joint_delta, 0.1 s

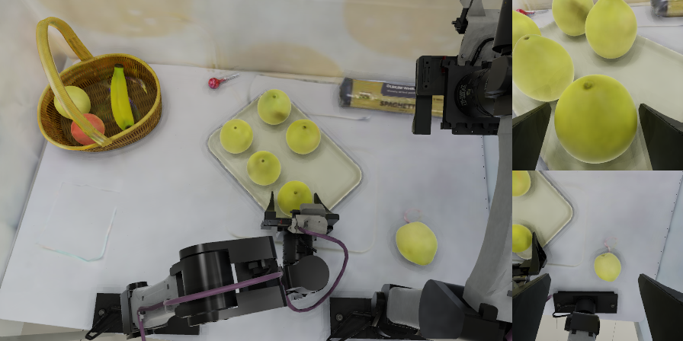R joints -10 86 110 -88 -5 -8, 272 -270 310, 43 1 -90, -1 -100 -1, 86. L joints -77 125 34 81 -78 -4, 232 -58 45, 100 0 -4, 0 -99 -11, 87. Camera -2 -22 885, 33 5 -94, 2 -100 -5

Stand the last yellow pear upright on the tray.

R498494490505494496501 L503476509469503502500
